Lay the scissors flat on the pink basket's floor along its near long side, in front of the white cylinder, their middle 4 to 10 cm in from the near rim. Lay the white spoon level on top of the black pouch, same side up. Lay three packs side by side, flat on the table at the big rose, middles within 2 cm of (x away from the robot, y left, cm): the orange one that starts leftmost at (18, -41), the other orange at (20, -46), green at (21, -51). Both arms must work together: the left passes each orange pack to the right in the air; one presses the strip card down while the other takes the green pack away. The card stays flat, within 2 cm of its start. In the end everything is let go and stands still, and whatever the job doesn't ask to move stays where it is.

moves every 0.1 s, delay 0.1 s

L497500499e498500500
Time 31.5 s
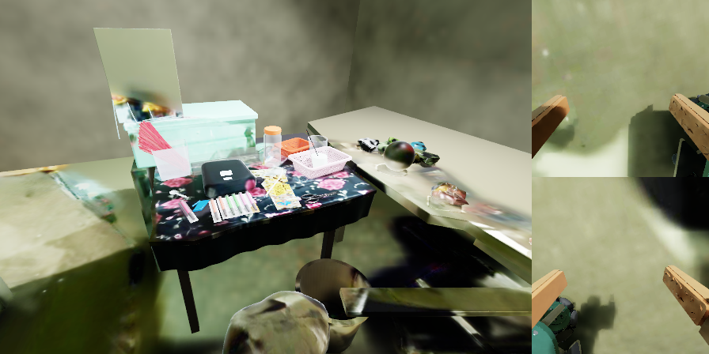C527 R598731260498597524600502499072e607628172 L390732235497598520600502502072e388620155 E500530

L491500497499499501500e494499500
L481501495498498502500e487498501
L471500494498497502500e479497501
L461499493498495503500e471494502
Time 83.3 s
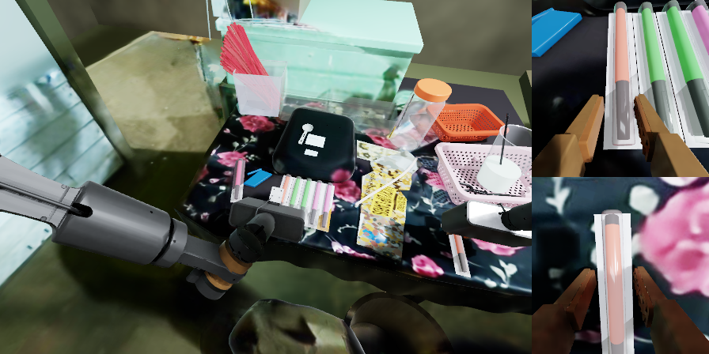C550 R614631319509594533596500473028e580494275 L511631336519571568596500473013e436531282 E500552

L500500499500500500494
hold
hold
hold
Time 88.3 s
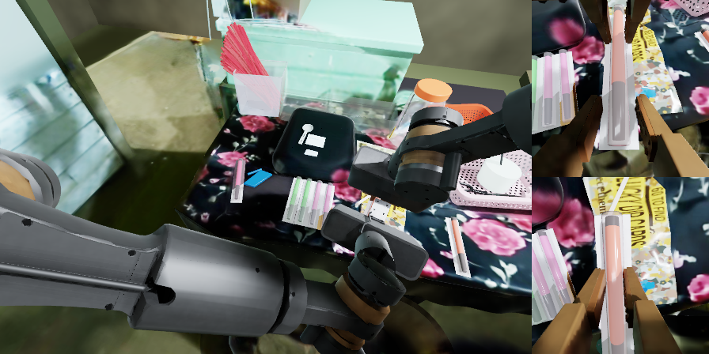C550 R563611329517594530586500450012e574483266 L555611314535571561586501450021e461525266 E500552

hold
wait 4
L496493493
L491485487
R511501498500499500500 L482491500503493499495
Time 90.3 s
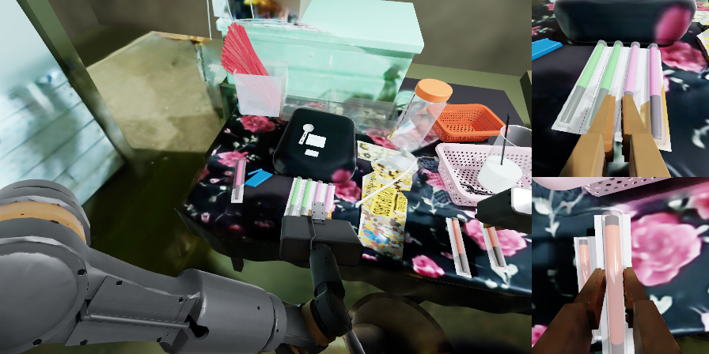C550 R625620317509594533596500472012e594483270 L530624328508553584600501490003e465536263 E500552

R505527498
R500522499
R500516499
R500508500
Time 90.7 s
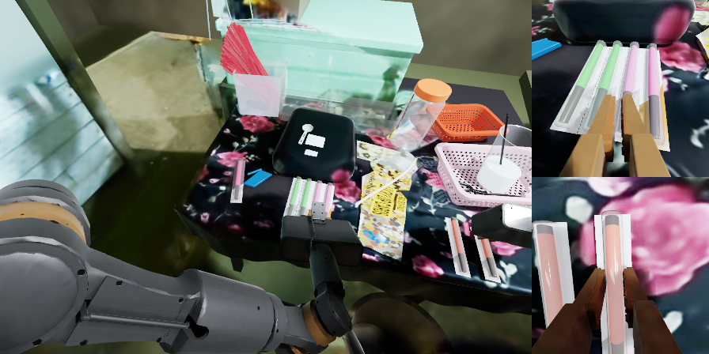C550 R627630316509594533596501472012e590493276 L530624329508553584600501490003e465536263 E500552

R500502500
hold
hold
R500500500500499500516 L501504498
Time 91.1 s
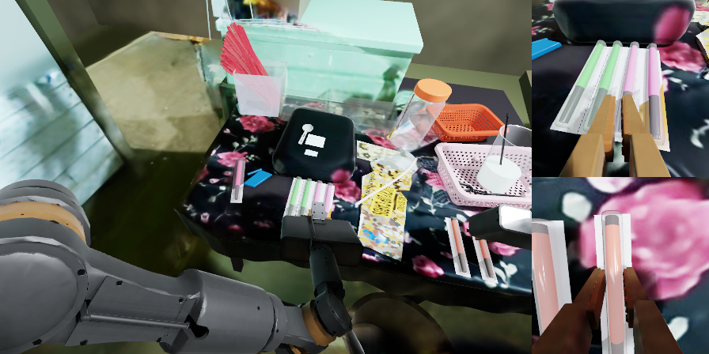C550 R627631316509594532596500472012e589494277 L530624329508553584600501490003e465536263 E500552

R500500500500499500516 L503507497500499499500
R500500500500500500510 L502508498
L501507499
R500489500 L500505500
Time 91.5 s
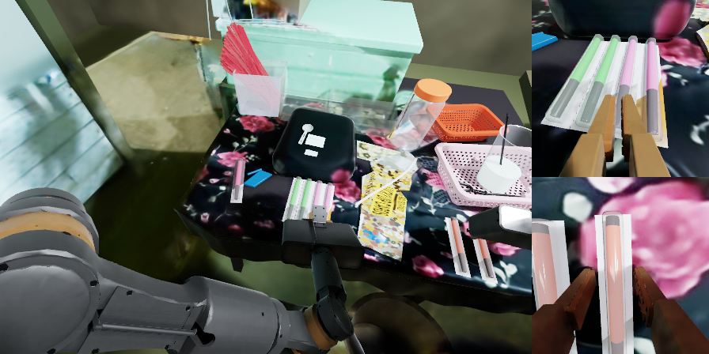C550 R627631316509594532596500472028e590492276 L531627328507553584600500491003e466538263 E500552

R499478500 L500504499
R497461497 L499503500
R495450492 L500503499
R478460500 L501502499
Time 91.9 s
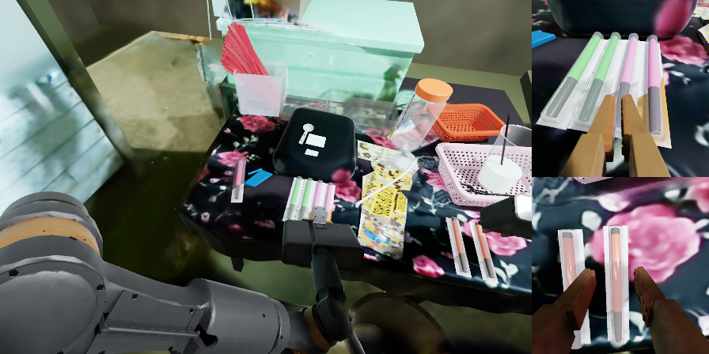C550 R626619314510594532596499473028e594483270 L531627328508552585600500491003e467539262 E500552

R460474510 L502501498
R445489518502499500500 L502502497
R438498523e470503502 L502502497
R434502523 L501501499
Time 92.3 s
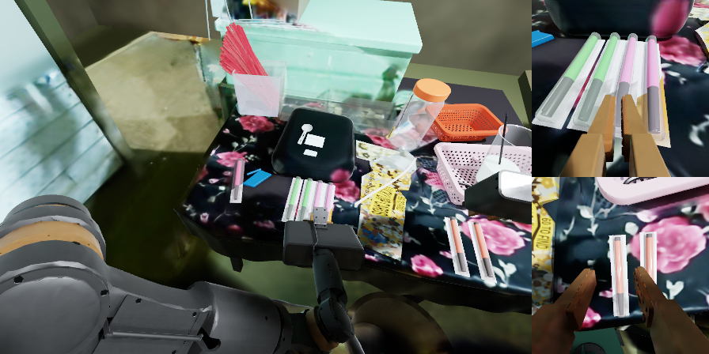C550 R605610320510594534596500472028e594474261 L532627328508552585600500491003e467540262 E500552

R435502524
R434502524501499500495e475513510
R435503524501499500495e469515510 Le496504504
R434503523 Le496504504
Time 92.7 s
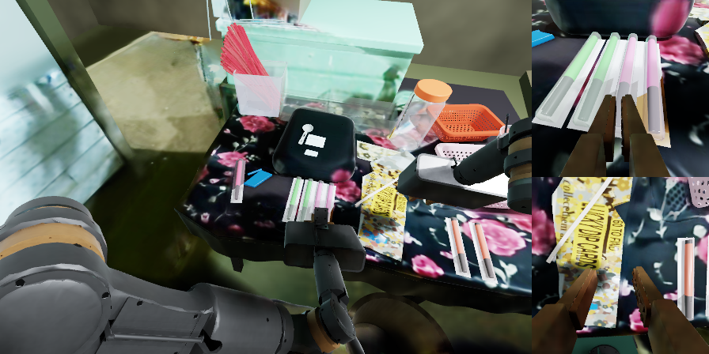C550 R578610330510593535596499473024e585479265 L532627327508552585600500491003e467540262 E500552

R435503523501499500500 L500503498
R434503523
R435503523501499500500
R435503523501499501495
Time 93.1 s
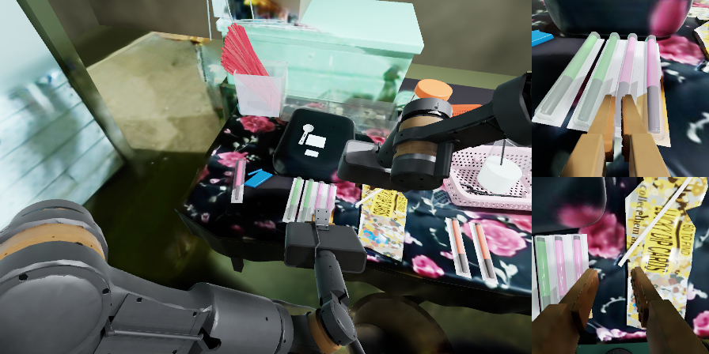C550 R552611340511592537596499473024e574489271 L533627327508552585600500491003e467541262 E500552

R434503522501499501495
R440506520
R446508518
R467519511
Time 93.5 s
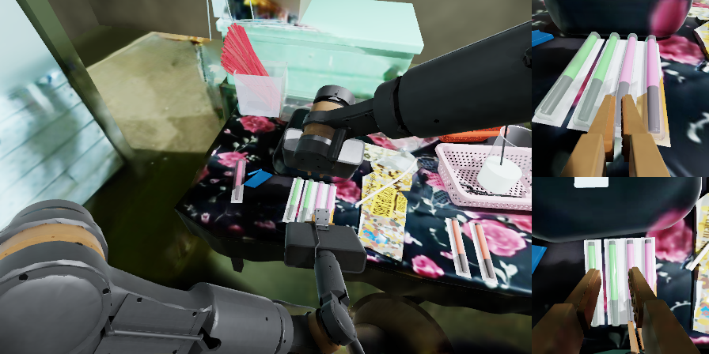C550 R527612350511592538596500473020e564502275 L533628327508552585600500491003e467541262 E500552

R483529504e482528503
R495528501e488521502
R498522500
R500515499
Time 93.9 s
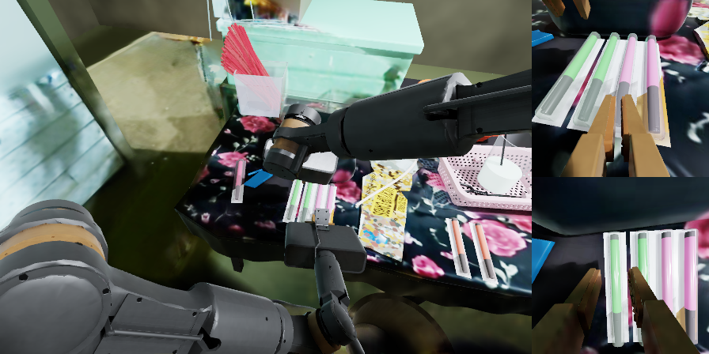C550 R523622350510592537596500474019e559511276 L533628327508552585600500491003e467541262 E500552

R500509500
R500504500
hold
hold
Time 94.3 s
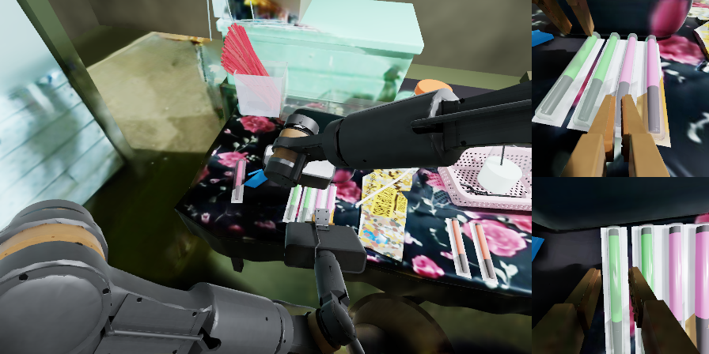C550 R523625350510592537596500474019e558514277 L533628327508552585600500491003e467541262 E500552

hold
R500507500501500499500
R499513500
R499513500
R500511500
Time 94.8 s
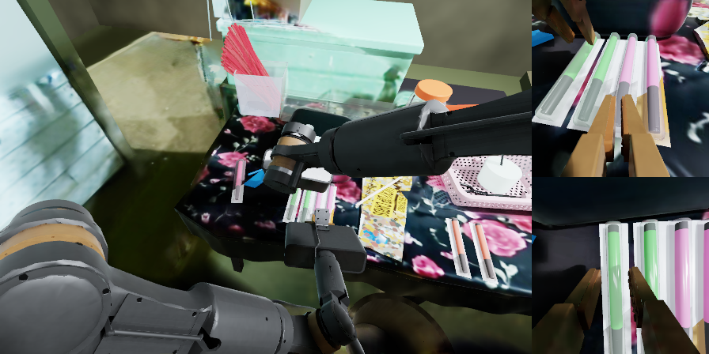C550 R523628350511592538596499474019e557516277 L533628327508552585600500491003e467541262 E500552

R500508500
R500507500
R500505500
R500503499
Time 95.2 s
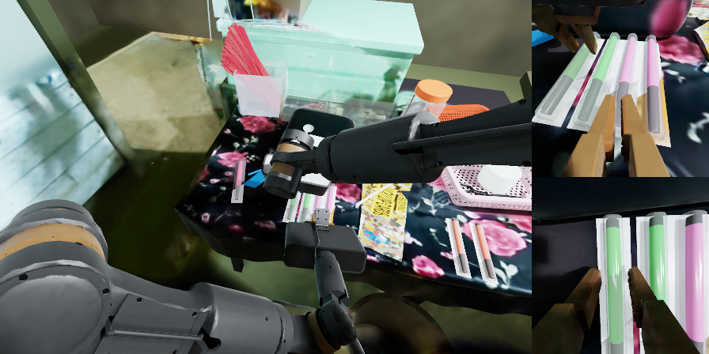C550 R523631350511592538596499474019e556519277 L533628327508552585600500491003e467541262 E500552

R500501500500501500488
R500501500500501500488
R500501500500500500495
hold
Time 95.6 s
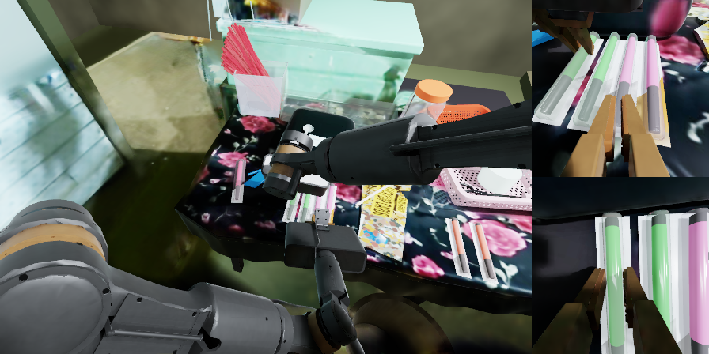C550 R523631351511592538596500473012e556518277 L533628327508552585600500491003e467541262 E500552

hold
R500501500500500500504
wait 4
R498491495
R496481490
R497468492
R498460495
R498466499
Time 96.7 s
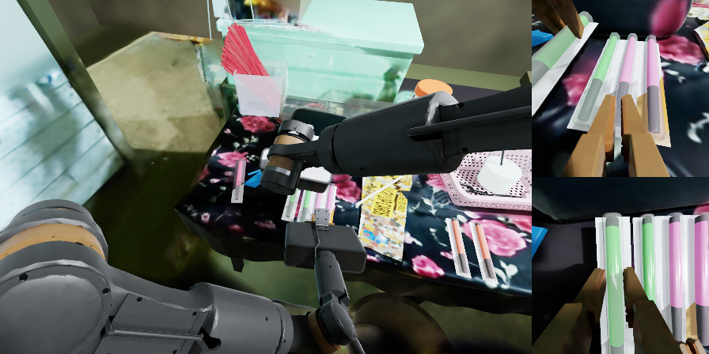C550 R522622347511592538596499473012e556511275 L533628327508552585600500491003e467541262 E500552

R499476500
R500484500
R500487500
R500489500 L500494500
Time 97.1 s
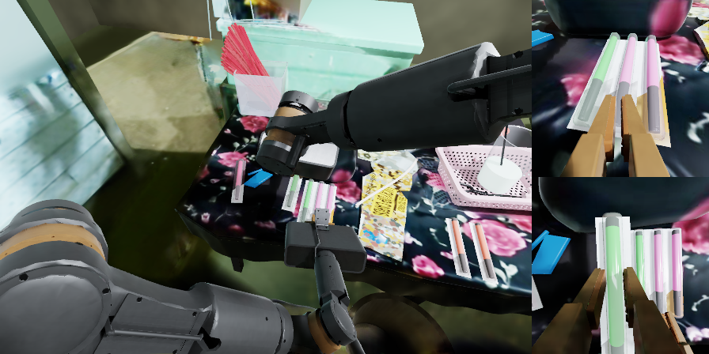C550 R521612347511592538596500473012e558504273 L533628327508552585600500491003e467541262 E500552

R500489500 L500488500
R501490500 L499485493
R502491499 L498484486
R504492499 L489479475
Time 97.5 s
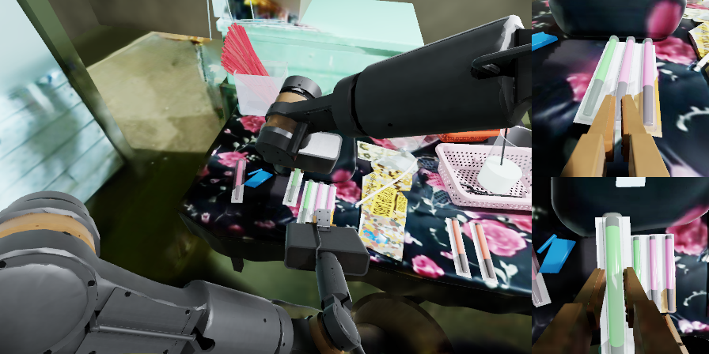C550 R522607347511592538596500473012e559501272 L532624324508553584600500490003e466536263 E500552

R506493498 L480473467
R525498492 L475474470
R542502487 L473480473
R558504483 L478486482
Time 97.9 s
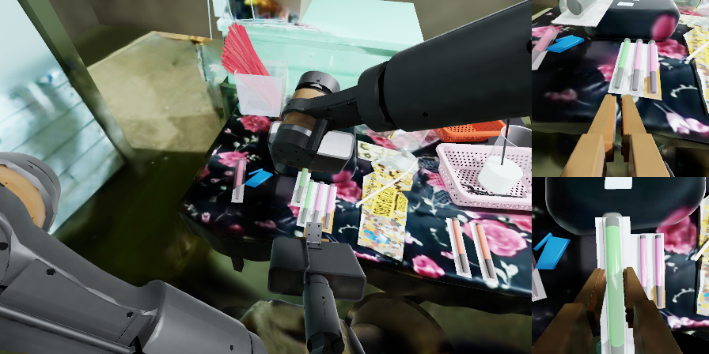C550 R528605344510592538597500474012e563495270 L523616311508554584600500491003e462526264 E500552

R565506480 L486490488
R569507479 L494494495
R569507479 L500498499
R569507479e510483487
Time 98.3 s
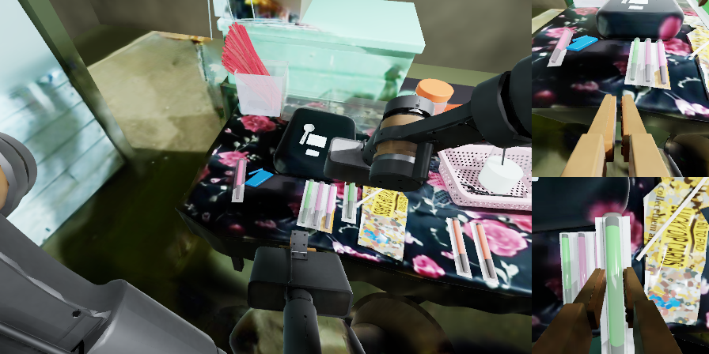C550 R555608336510592538597500474012e571484266 L518613306507554584600501491003e460521266 E500552

R569507479e507488489
R568507479
R568508478
R568508478 Le497504504
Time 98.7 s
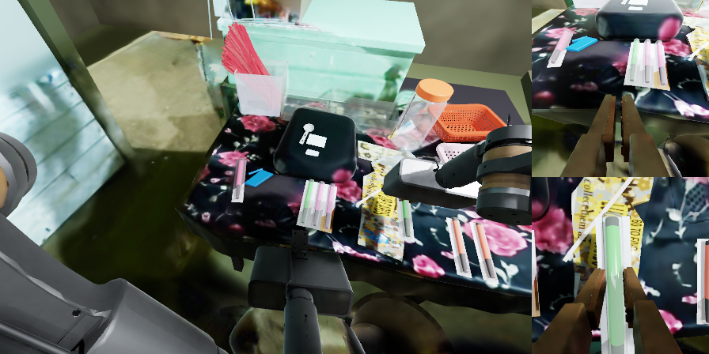C550 R583612328510592538596500474012e575479262 L518613306508554584600500491003e459521266 E500552

R569508478 Le497504504
R569508478
R568508478e529507514
R567509478e538507516
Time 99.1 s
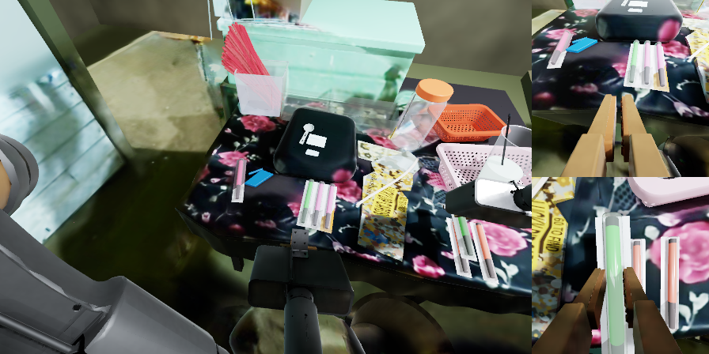C550 R611615320510592539597500475012e580481265 L518612306508553584600500491003e459522266 E500552

R566509478499502501500
R553514482
R538518487e519521518
R518525492e502529521
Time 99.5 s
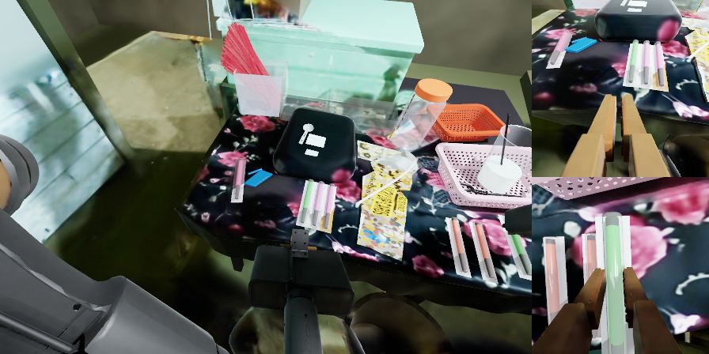C550 R636619312510592538596500473012e594485271 L518612306508553584600500491003e459522266 E500552

R506530497
R500525499
R500517499
R500508499
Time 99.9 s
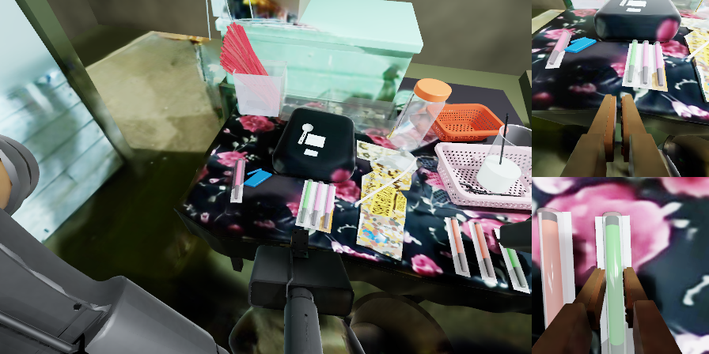C550 R638630311510592537596500473012e594496278 L518612306508553584600500491003e459522266 E500552

R500503499
hold
hold
R500500500500500500516
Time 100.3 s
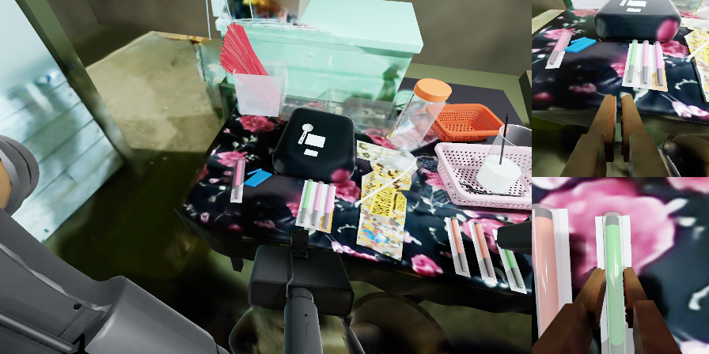C550 R638631311510592537596500473012e593498279 L518612306508553584600500491003e459522266 E500552

R500500500500500500516
R500500500500500500510
hold
hold
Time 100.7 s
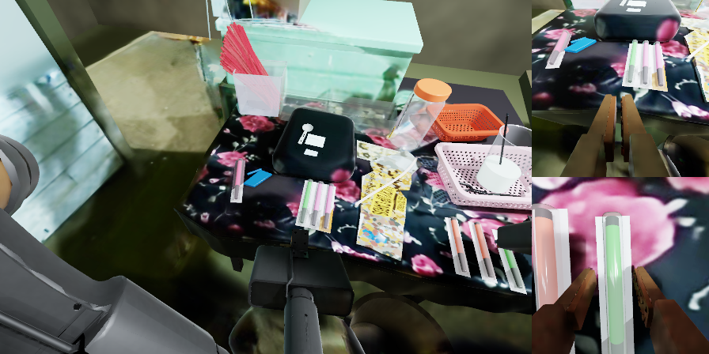C550 R638631311510592537596500473027e593496279 L518612306508553584600500491003e459522266 E500552

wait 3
R500490500
R499480500
R498466494
R496457487
R495455484
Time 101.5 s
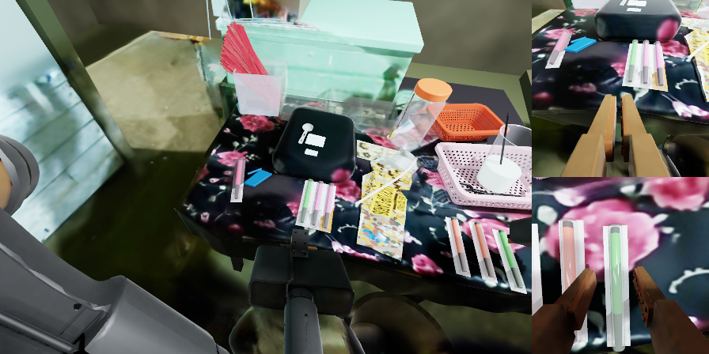C550 R638618308511592537596500473027e595485270 L518612306508553584600500491003e459522266 E500552

R494456482
R495467486
R496478492
R498489497
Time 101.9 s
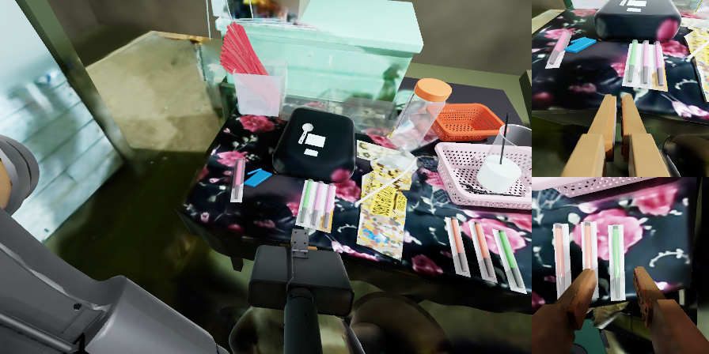C550 R636604301511592537596500473027e597471257 L518612306508553584600500491003e459522266 E500552

R499496500
hold
hold
L500500500500500500525
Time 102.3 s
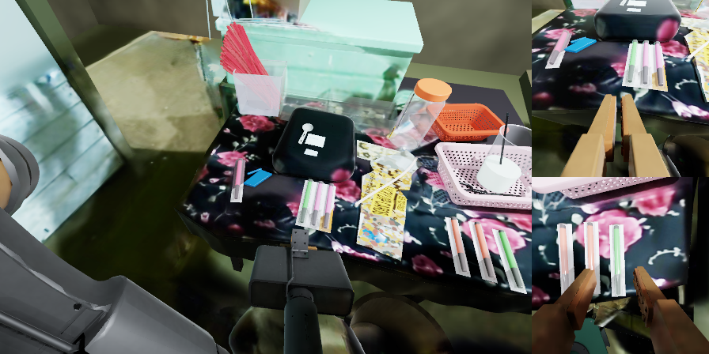C550 R636603302511592538596500473027e598469254 L518612306508553584600500491003e459522266 E500552

L500500500500500500525
L499500500500500500516
L500500500500500500505
hold
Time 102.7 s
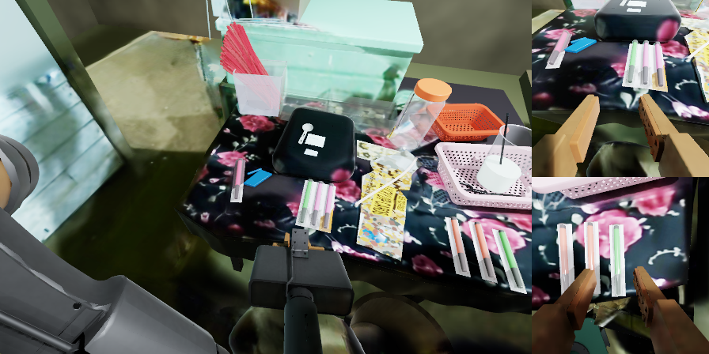C550 R636603302511592538596500473027e598469254 L518612306508553584600500491028e459522267 E500552

hold
hold
hold
hold
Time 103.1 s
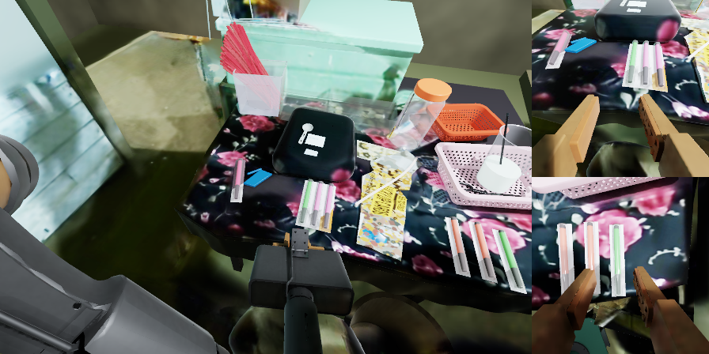C550 R636603302511592538596500473027e598469254 L518612306508553584600500491028e459522267 E500552

hold
hold
hold
hold
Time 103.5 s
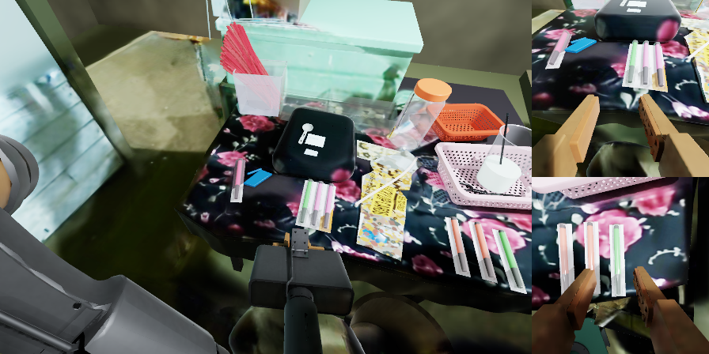C550 R636603302511592538596500473027e598469254 L518612306508553584600500491028e459522267 E500552

hold
hold
hold
hold
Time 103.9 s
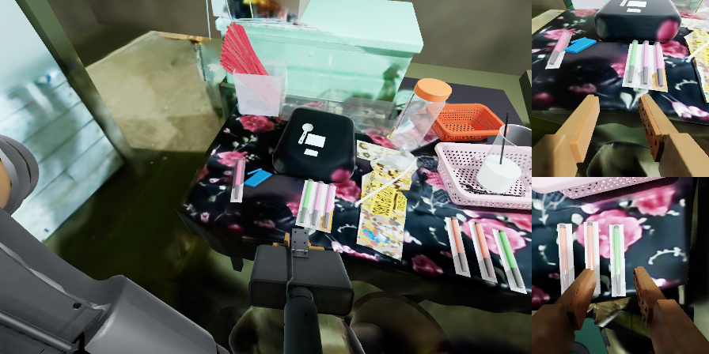C550 R636603302511592538596500473027e598469254 L518612306508553584600500491028e459522267 E500552

done
